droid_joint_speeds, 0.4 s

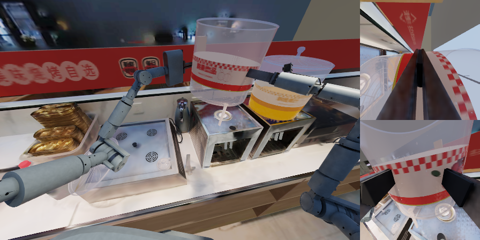R joints 152 -78 -79 -100 64 83 -4, 597 -209 597, 68 74 -1, 70 -65 -31, 85. L joints -148 -95 117 -85 -40 41 -79, 781 37 587, 67 -74 3, -2 2 100, 0. Base. Head 9 38. Camera 70 10 755, 78 12 -62, 15 -99 -1

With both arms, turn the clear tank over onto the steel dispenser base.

[0.01, 0.07, 0.04, 0.08, 0.08, 0.01, -0.15, 0.05, 0.01, -0.13, 0.02, 0.07, 0.25, -0.07, -0.10, 1.00, 0.000, 0.000, 0.000, 0.00, 0.00]
